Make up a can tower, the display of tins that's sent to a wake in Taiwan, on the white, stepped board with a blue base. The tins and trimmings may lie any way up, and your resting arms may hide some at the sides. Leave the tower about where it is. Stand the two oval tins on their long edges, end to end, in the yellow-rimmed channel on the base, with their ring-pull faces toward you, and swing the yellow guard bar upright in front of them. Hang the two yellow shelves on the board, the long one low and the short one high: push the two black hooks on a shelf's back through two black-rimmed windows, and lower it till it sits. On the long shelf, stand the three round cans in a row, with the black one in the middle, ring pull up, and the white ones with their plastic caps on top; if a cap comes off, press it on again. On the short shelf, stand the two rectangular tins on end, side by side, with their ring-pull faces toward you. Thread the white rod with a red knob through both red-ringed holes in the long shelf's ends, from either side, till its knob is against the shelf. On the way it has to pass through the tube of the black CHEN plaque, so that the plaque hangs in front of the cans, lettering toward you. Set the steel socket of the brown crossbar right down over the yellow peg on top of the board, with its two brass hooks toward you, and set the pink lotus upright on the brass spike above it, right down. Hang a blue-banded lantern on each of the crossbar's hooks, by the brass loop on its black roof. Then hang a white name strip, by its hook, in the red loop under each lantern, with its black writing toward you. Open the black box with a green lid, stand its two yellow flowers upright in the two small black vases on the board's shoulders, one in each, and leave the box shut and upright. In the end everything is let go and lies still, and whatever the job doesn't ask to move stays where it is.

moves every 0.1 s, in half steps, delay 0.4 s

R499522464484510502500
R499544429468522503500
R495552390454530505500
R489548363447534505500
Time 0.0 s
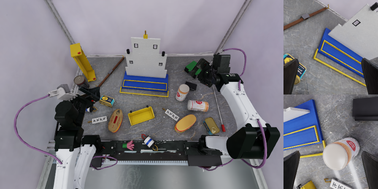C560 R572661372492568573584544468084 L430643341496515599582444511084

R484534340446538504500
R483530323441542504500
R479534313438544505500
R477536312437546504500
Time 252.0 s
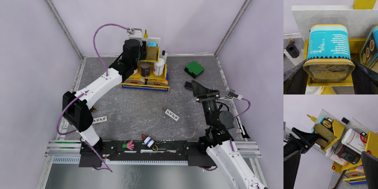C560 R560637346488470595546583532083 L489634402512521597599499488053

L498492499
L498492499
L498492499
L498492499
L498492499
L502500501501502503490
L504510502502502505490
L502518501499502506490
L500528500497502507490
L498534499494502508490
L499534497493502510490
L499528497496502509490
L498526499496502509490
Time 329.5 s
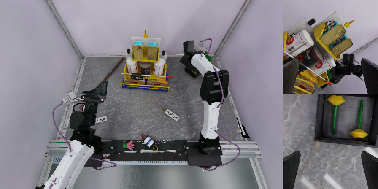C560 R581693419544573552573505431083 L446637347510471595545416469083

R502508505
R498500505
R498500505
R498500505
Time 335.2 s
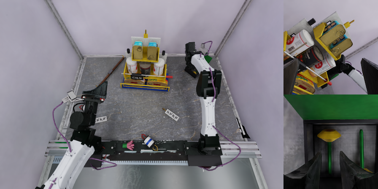C560 R592706428553573544564500423022 L446637347510471595545416469083

R496520500
R495506502
R497504501
R497502501
R496502500
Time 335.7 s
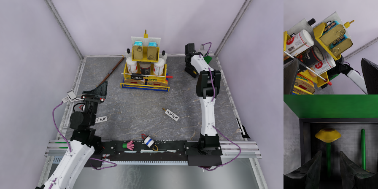C560 R592710428552574543564499423021 L446637347510471595545416469083

R496502500
R497502501
R497502501
R496502500
R496502500
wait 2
R497504497498500499478
R498504495496500500478
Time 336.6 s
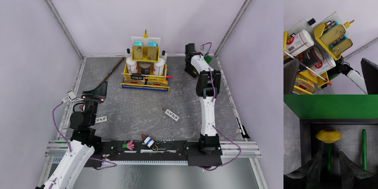C560 R592710428551574543564500423021 L446637347510471595545416469083

R499476488496500500487
R500446480492500499495
R502426477493502497495
R504406477495502496495
R508418488501504494495
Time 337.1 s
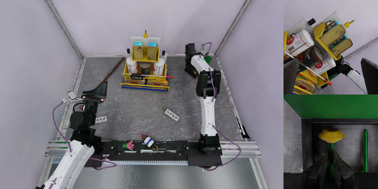C560 R592710429550574544565501424005 L446637347510471595545416469083

R507432494504504495495
R506446496504504495495
R506456496504504495495
R507460494502504495495
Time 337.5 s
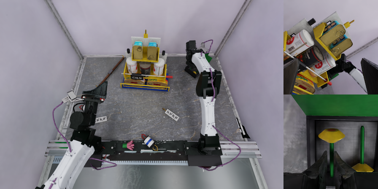C560 R591704428549576542566500425005 L446637347510471595545416469083

R509464495502504495495
R508464497503504493495
R508468497503504493495
R509472495502504495495
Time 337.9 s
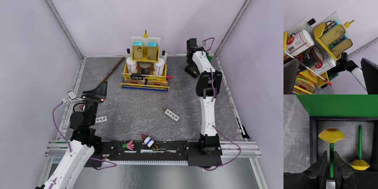C560 R591701428549576543566500425005 L446637347510471595545416469083

R509476495502504495495
R508476497504504495495
R506476501504502495495
R504476502506502496495
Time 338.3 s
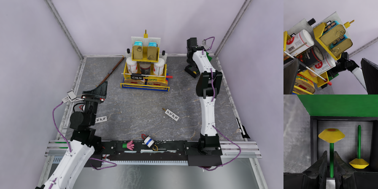C560 R591700428549576542566500425005 L446637347510471595545416469083

R504478502
R501480503
R501490503
R499504502
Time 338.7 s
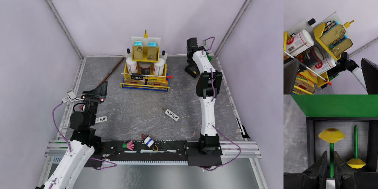C560 R592699427551576541565498424005 L446637347510471595545416469083

R498518499
R498520499
R498514499
R499506502
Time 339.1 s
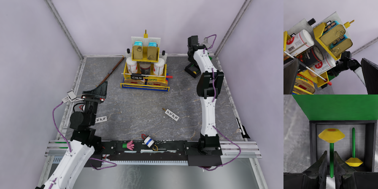C560 R592694428552574544564501423005 L446637347510471595545416469083

R497506501
R497506501
R498506499
R500508500
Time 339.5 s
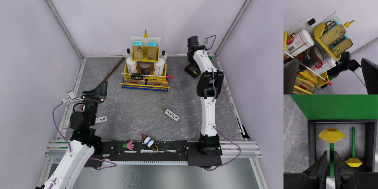C560 R592696427552574543564500423005 L446637347510471595545416469083

R500506500
R498480504504498502495
R497454507510498502495
R494430519520492500495
R491406531531486499495
R482384531539480496495
R474372532544474494495
R464368527545470492495
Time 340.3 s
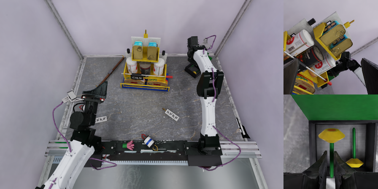C560 R592695428552574544564501423005 L446637347510471595545416469083

R453370523544466489495
R438366516545462487495
R428360509546460486495
R411344502550458485495
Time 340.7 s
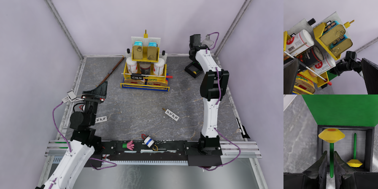C560 R592685429551566555568508427005 L446637347510471595545416469083

R401328495555458485495
R385320488558456484495
R377318480560454483495
R367322473561454481495
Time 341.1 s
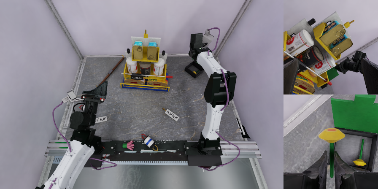C560 R586670428545553572578515440005 L446637347510471595545416469083

R364328470561454481495
R358332465565452481495
R354338459568452480495
R359356452568450480495
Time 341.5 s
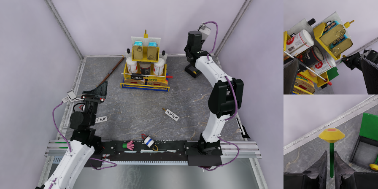C560 R571649424533531589589521460005 L446637347510471595545416470083

R364366447570450481495
R380396450567452482495
R392418453565454481495
R411448458560456483495
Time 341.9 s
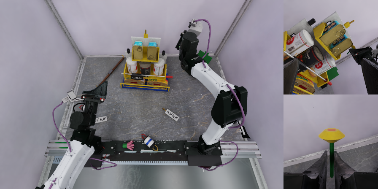C560 R550629418514504599597522485005 L446637347510471595545416470083

R423468461558458482495
R445492471550464485495
R461514480542468484495
R472532490533476486495
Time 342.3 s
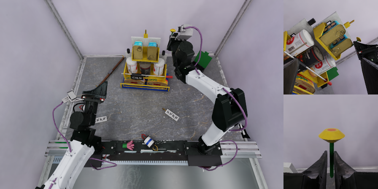C560 R534620412493479597598515510005 L446637347510471595545416470083

R481542494526480485495
R490544502514488489495
R491548505506492492495
R491534505502494495495
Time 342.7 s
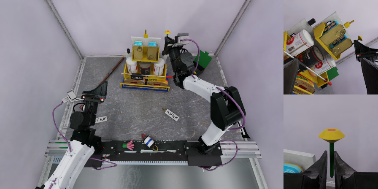C560 R528620408478461589596507527005 L446637347510471595545416470083

R490526502502494495495
R490520502502494495495
R490516502502494495495
R489518504501494494495
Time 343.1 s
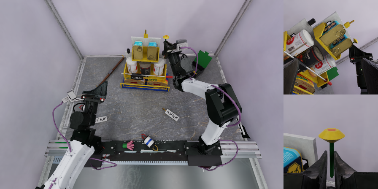C560 R527626408473458587595504531005 L446637347510471595545416470083

R489518504501494494495
R491518505501496494495
R496514505
R499506502
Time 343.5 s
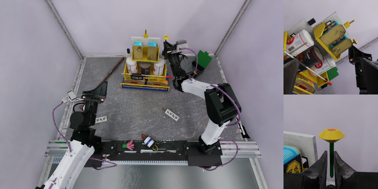C560 R527626408473457586595504531005 L446637347510471595545416470083

hold
R503496499
R503496499
hold
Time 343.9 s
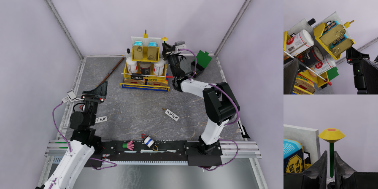C560 R526629409470458586594502534005 L446637347510471595545416470083

hold
hold
R503504499
R502510496
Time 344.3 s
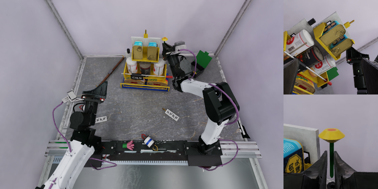C560 R526629409470458585594501534005 L446637347510471595545416470083

R502518496
R502520496500502500495
R501522498
R500524500
R498528499
R498532499
R498530499
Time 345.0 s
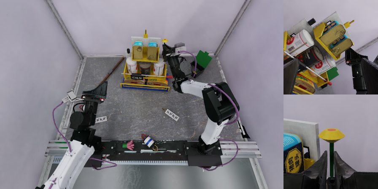C560 R526631408470458586594500533005 L446637347510471595545416470083

R496538500
R495542502495502498495
R496546505491502496495
R495538506489500495495
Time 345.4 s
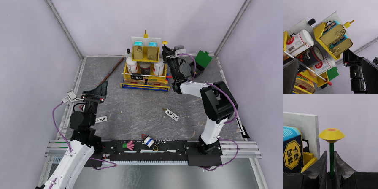C560 R526633408470456585594500533005 L446637347510471595545416470083

R497528507487500494495
R495528506487500494495
R497528507487500494495
R497528507487500494495
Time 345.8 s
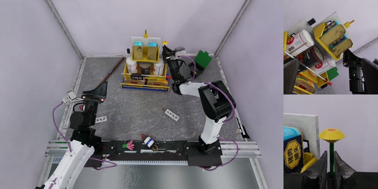C560 R526633407471453583594500533005 L446637347510471595545416470083

R497528507487502494495
R497530507487502494495
R497530507487502494495
R497528507487500494495
R495528506487500494495
R495528506487500494495
R495528506489500495495
R495528506489500495495
R495528506489500495495
R495528506489500495495
R499518513487500494495
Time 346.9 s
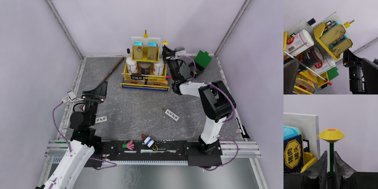C560 R526634407470454584594500533005 L446637347510471595545416470083

R502510521487502494495
R503514519489502495495
R503510512496502498495
R505512509
R505520504
R505522502
R504524500
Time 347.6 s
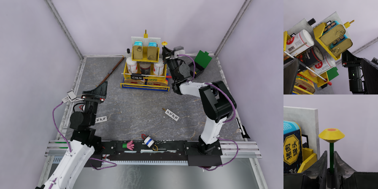C560 R526636408470457585594499533005 L446637347510471595545416470083

R506520501
R506526501
R505532502497502501495
R505536502
R503516503
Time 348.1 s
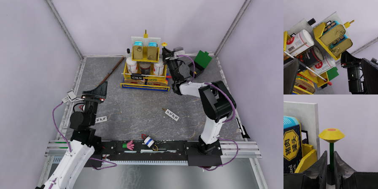C560 R526637408469458586594499534005 L446637347510471595545416470083

R498496504
R500496504
R500496504
R500496504
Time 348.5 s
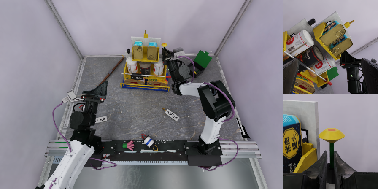C560 R526638408469457585594499534005 L446637347510471595545416470083

R500496504
R500496504
R500496504
R500496504
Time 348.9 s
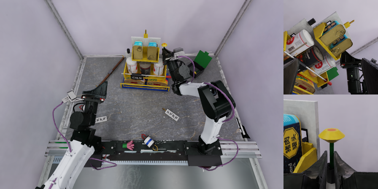C560 R526638408469458585594499534005 L446637347510471595545416470083

R500496504
R500496504
R500496504
R502496505
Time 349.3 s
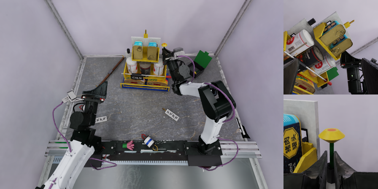C560 R526638408469459586594499534005 L446637347510471595545416470083

R500496504
R500496504
R498496504
R498496504
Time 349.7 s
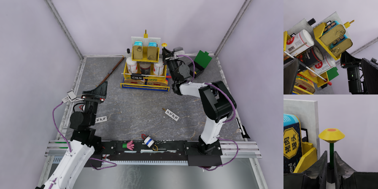C560 R526638408469460586594499533005 L446637347510471595545416470083

R499496502502500501517
R500498500502500501517
R506506487496502498515
R508508467496502498500
R525514454486512502500
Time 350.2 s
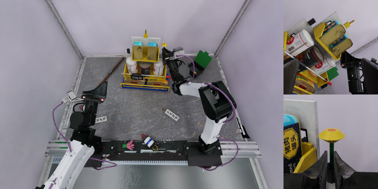C560 R526638408470460586594500533006 L446637347510471595545416470083

R542520446475524506500
R558524440466538513500
R565528437458546521500
R568522441458548525500
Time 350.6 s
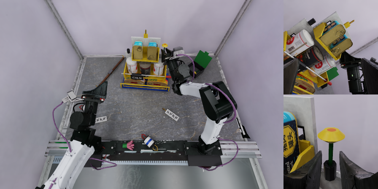C560 R527639408471463589595500531021 L446637347510471595545416470083

R571516449461548528500
R585534468463550529500
R591550484463552529500
R590570501462550527500
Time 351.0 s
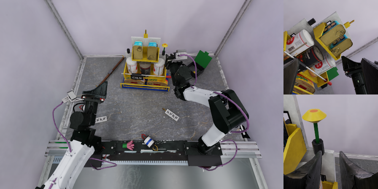C560 R534642400489480597599507513021 L446637347510471595545416470083

R586576513464548527500
R595580523465548528500
R592594530464548527500
R588606538462546527500
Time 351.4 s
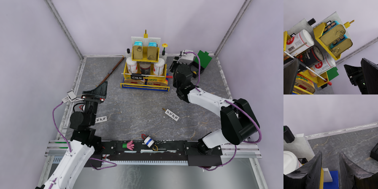C560 R546648394515502599598515485021 L446637347510471595545416470083

R586610539463546525500
R583608540465546524500
R581606539465546524500
R573600537468542523500
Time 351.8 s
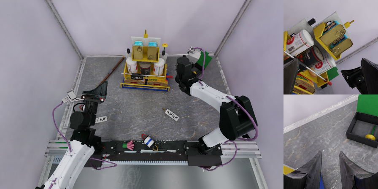C560 R561659397538524589589518458021 L446637347510471595545416470083

R565596536470540524500
R556590532471536524500
R546588529471534524500
R537580525474530523500
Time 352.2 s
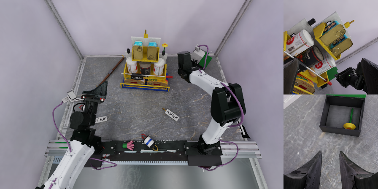C560 R574675403554545571575512435021 L446637347510471595545416470083

R533574524476530520500
R527564519481526518500
R524556520486522516500
R519548522492518514500
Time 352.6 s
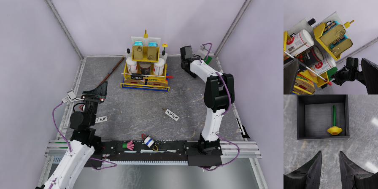C560 R585686408563559550560505420021 L446637347510471595545416470083

R516540527496514514500
R517534532503508508500
R521532531505502504500
R515526524507500503500
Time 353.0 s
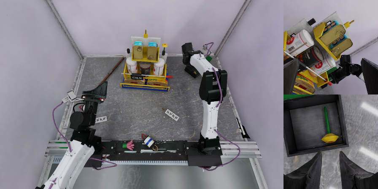C560 R590693412565567535549498413021 L446637347510471595545416470083

R508520526507498503500
R501518527509498504500
R497518525509498504500
R497518525509498504500
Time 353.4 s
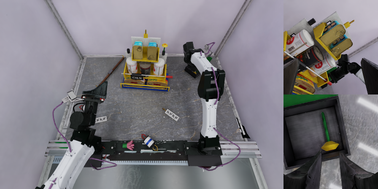C560 R593696414566569530546496411021 L446637347510471595545416470083

R497518525509498504500
R498518523509498504500
R499516517507500503500
R500512511
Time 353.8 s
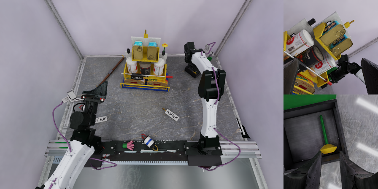C560 R594696414566569530546495411021 L446637347510471595545416470083

R501508503
R501506498
R500504496
hold
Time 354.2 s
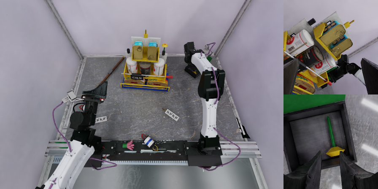C560 R594698417565569533546499411021 L446637347510471595545416470083

hold
hold
R512494512500498500500
R525490527504496500500
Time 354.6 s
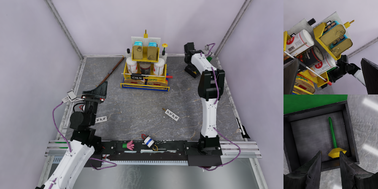C560 R594699417564569534546500411021 L446637347510471595545416470083

R535496533504496500500
R539496540507496499500
R532504536507498499500
R522516530506496501500
R509522524504496500500
R504526520
R503526512
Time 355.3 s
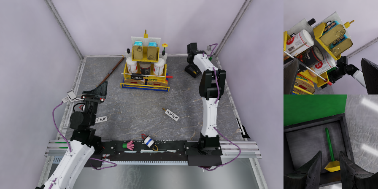C560 R599702419564569533546499411021 L446637347510471595545416470083

R503528508
R504524506500498500500
R504518506
R502508505
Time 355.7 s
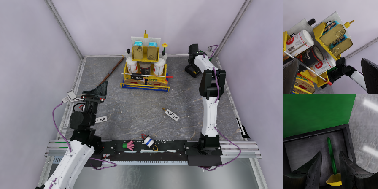C560 R602706421564569534546500411021 L446637347510471595545416470083

R500502504
R500502504
hold
hold
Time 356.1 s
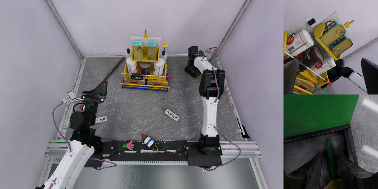C560 R602709421564569534547500412021 L446637347510471595545416470083

R499502502500500500478
R499502502500500500478
R499476506504500500487
R500448511511500500495
